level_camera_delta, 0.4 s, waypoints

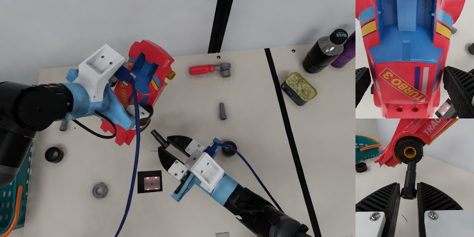R -30 584 136, -75 23 62, 63 -1 77, 21. L -112 495 230, 39 81 44, 76 -2 -65, 93. Camera 723, -1 94 33, 100 1 0

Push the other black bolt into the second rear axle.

R497488501503495500486 L500500500500500500461
